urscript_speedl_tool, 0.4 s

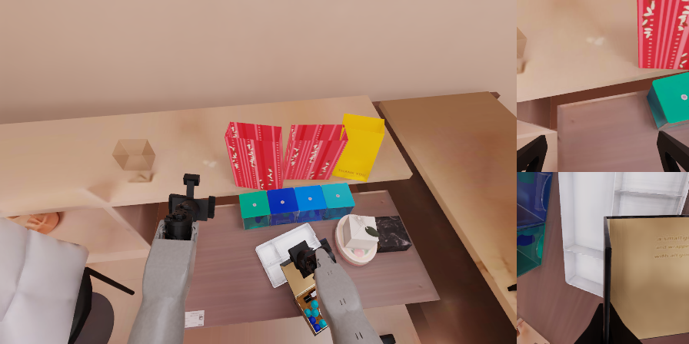R 114 926 307, -23 90 37, 44 44 -78, 2. L -217 710 425, -5 64 76, 99 12 -4, 89. Base. Camera 1077, -2 80 60, 100 2 0

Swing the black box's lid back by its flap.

speedl(in_tool([-0.004, -0.020, 0.050, -0.31, 0.00, 0.00]), a=5) # right
rq_move(255) # right
speedl(in_tool([0.000, 0.000, 0.000, 0.00, 0.00, 0.00]), a=5) # left
rq_move(3) # left
set_base([0.000, 0.000, 0.000])
